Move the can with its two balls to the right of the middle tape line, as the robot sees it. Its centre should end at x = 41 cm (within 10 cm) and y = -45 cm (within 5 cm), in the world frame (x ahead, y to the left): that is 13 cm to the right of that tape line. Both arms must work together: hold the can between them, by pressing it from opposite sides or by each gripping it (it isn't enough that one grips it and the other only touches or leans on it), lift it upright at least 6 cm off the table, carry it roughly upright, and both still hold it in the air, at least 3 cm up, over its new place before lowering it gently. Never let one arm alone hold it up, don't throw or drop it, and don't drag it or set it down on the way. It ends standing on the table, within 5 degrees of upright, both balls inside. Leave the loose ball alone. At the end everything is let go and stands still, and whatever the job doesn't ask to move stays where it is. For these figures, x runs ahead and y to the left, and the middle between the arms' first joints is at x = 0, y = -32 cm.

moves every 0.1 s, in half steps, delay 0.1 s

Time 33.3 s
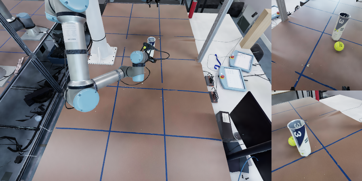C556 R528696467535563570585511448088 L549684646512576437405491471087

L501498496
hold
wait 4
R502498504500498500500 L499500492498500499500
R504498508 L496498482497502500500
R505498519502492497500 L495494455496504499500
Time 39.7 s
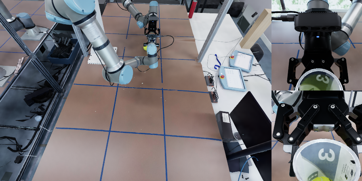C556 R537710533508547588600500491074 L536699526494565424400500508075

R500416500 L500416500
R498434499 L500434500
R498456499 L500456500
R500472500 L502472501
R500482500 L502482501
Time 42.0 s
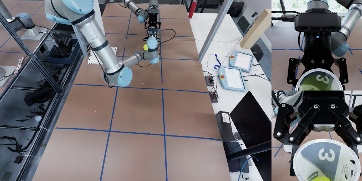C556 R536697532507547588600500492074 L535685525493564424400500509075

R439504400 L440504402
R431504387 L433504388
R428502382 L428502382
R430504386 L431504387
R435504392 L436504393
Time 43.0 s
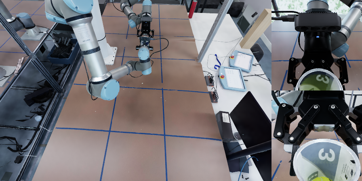C556 R519699503507547588600500492074 L518687496494564424400500509075

R476564463 L477564464
R485570478 L485570478
R490572487 L493572487
R493568492 L495568493
R497562495 L498564496
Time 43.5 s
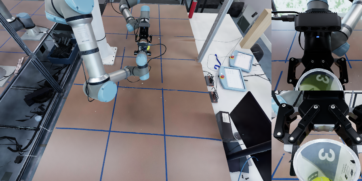C556 R515707498507547588600500492074 L514695491493564424400500509075

R498556499 L498556499
R498550499 L500550500
R498542499 L500544500
R498538499 L500538500
R498534499 L500534500
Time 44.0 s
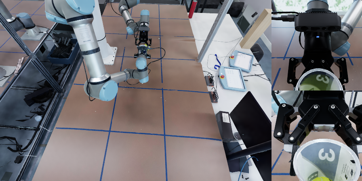C556 R515714497507547588600500492074 L514703491493564424400500509075

R498530499 L500532500
R499524502 L500524500
R499518502 L499518502
R499512502 L499512502
R499508502 L499510502
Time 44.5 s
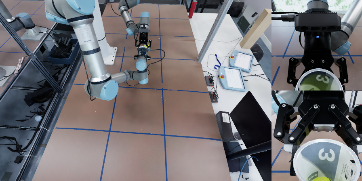C556 R515718497507547588600500492074 L514706491493564424400500509075

R497508500 L500508500
R497506500 L500506500
R498504499 L500506500
R500502500
hold
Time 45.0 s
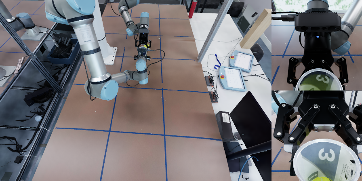C556 R515719497508547588600500491074 L514707491493564424400500509075

hold
hold
R500500500500500500514 L500502500500500500514
R500502500500500500514 L500502500500500500513
R498500499500500500513 L502500501500500500513
R500500497500500500513 L500500503500500500513
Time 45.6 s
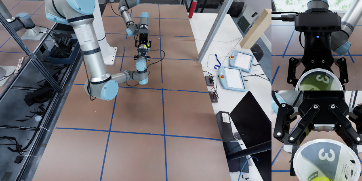C556 R515719497508547588600500491074 L514707491494564424400500509075

R499494489500500500513 L501492511500500500512
R499490479 L501484518
R497476452 L502464540
R496462431 L505448558
R494446401 L505426583
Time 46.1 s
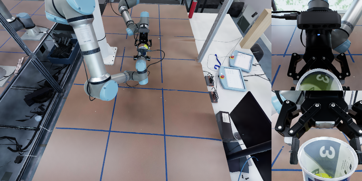C556 R514718494507547588600500492087 L515705494494564424400501508087

R492432379 L508410603
R491430373 L507406607
R491430376 L507406607
R492444397 L504422588
R493454418 L504438569
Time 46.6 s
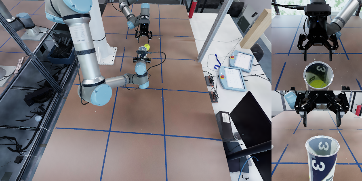C556 R513709479507547588600500492087 L516694507494564424400501508087

R497470446 L500458546
R499480466 L499472527
R501488480 L499484514
R502492488 L498490509
R501494493 L498492503
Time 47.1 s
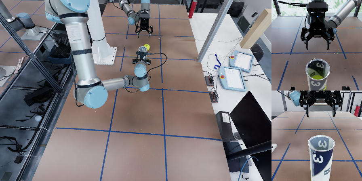C556 R513705471507547588600500492087 L516688514494564424400501508087

R501496496 L499494502
R500496497
hold
hold
hold
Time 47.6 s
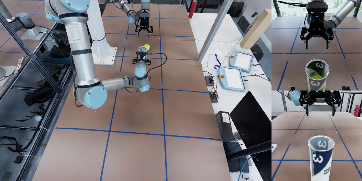C556 R513704470508547588600500492087 L516687514494564424400500509087

hold
hold
hold
hold
hold
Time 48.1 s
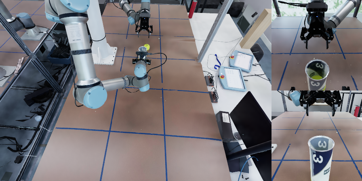C556 R513704470508547588600500492087 L516687514494564424400500509087

hold
hold
hold
hold
hold
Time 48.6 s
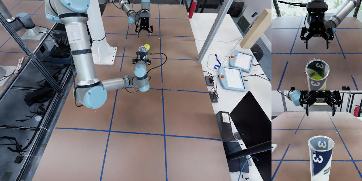C556 R513704470508547588600500491087 L516687514494564424400500508087

hold
hold
